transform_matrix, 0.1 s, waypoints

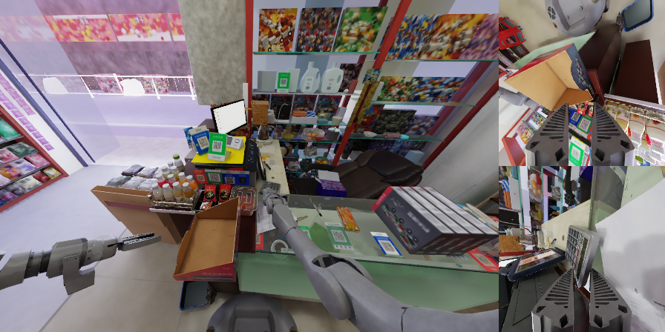R 733 -88 34, 80 4 -60, -60 -4 -80, 39. L 343 400 192, 56 -60 -57, 41 80 -43, 58. Base. Camera 62 23 743, 81 0 -58, 0 -100 1
right matrix: 0.057 -0.596 0.801 0.733 -0.998 -0.037 0.043 -0.088 0.004 -0.802 -0.597 0.034; gripper: 0.039
left matrix: -0.719 0.410 0.561 0.343 -0.007 0.803 -0.596 0.400 -0.695 -0.433 -0.574 0.192; gripper: 0.058
base: 0.000 0.000 0.000

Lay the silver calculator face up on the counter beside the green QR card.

right matrix: 0.055 -0.570 0.820 0.733 -0.998 -0.033 0.044 -0.088 0.002 -0.821 -0.571 0.031; gripper: 0.040
left matrix: -0.719 0.414 0.559 0.343 -0.004 0.801 -0.599 0.401 -0.695 -0.433 -0.574 0.191; gripper: 0.060
base: 0.000 0.000 -0.001
